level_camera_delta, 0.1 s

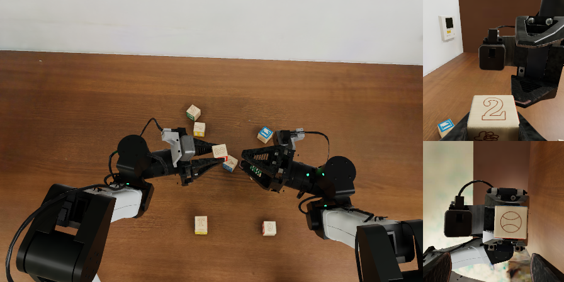R 79 692 284, -95 -2 30, -2 100 1, 60. L 19 709 306, 98 -1 17, 17 -2 -98, 30. Camera 906, 1 90 43, 100 -1 0

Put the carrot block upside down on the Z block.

R491510505496500500499 L508496497501503500488
